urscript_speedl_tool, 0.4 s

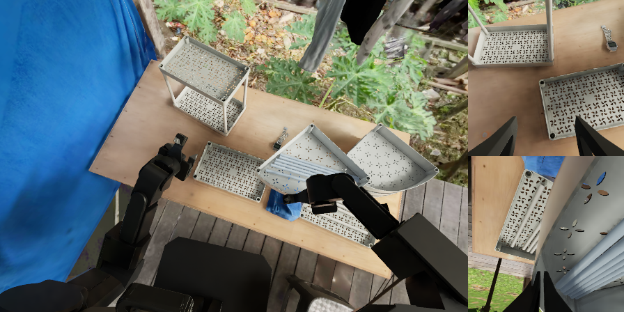R 265 801 147, 35 93 6, -9 -3 100, 3. L -153 772 287, 34 67 66, 85 7 -52, 53. Camera 1026, -1 94 34, 100 1 0

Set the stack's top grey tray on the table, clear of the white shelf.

speedl(in_tool([0.116, 0.008, -0.006, 0.01, 0.01, 0.02]), a=5) # right
rq_move(255) # right
speedl(in_tool([0.036, 0.082, 0.026, -0.21, -0.24, 0.15]), a=5) # left
rq_move(141) # left
